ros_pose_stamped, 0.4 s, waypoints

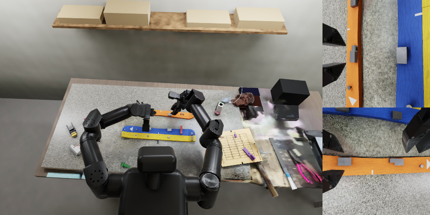R 612 -89 71, 2 42 -91, 100 -5 0, 32. L 584 78 92, 50 -3 -86, 5 100 -1, 32. Camera -151 -37 1344, 53 2 -85, 5 -100 0
right_pose: {position: {x: 0.6121, y: -0.0885, z: 0.0713}, orientation: {x: -0.706, y: -0.674, z: -0.158, w: 0.150}}
right_gripper: {position: 0.0323}
left_pose: {position: {x: 0.5836, y: 0.0783, z: 0.0919}, orientation: {x: 0.021, y: 0.965, z: -0.010, w: 0.260}}
left_gripper: {position: 0.0319}

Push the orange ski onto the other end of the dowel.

right_pose: {position: {x: 0.6119, y: -0.0818, z: 0.0589}, orientation: {x: -0.707, y: -0.673, z: -0.158, w: 0.149}}
right_gripper: {position: 0.0335}
left_pose: {position: {x: 0.5892, y: 0.0778, z: 0.0805}, orientation: {x: 0.026, y: 0.966, z: -0.008, w: 0.259}}
left_gripper: {position: 0.0404}
